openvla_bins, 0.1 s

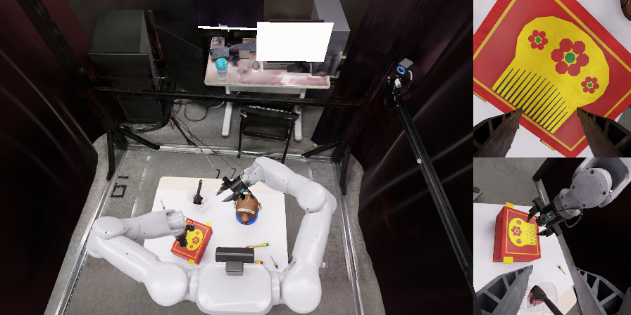R -76 189 1230, -76 55 34, -64 -68 -34, 39. L -279 423 1365, 1 54 84, 32 79 -52, 57. Camera 1518, -1 -54 -84

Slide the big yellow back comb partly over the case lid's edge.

128 128 128 128 128 128 129 125 128 128 128 128 128 188
